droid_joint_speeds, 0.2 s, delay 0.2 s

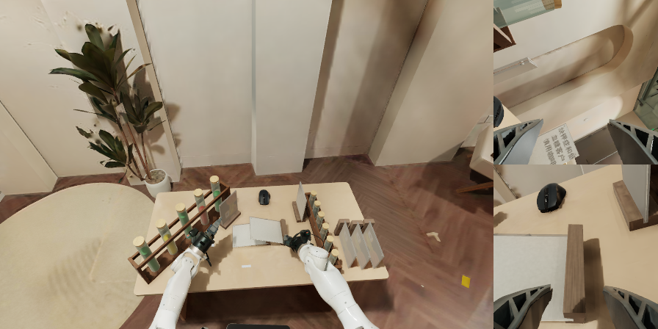R joints -64 -55 56 -86 75 29 -23, 594 -167 89, 76 27 -59, 7 -94 -34, 50. L joints 71 -62 -71 -68 -96 18 -32, 601 166 207, 79 -56 23, -39 -19 90, 53. Camera -59 8 1243, 71 3 -71, 3 -100 -2

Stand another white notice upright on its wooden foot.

[0.00, 0.00, 0.00, 0.00, 0.00, 0.00, 0.00, 0.41, 0.17, -0.11, -0.10, -0.12, -0.20, 0.04, 0.06, 0.38]
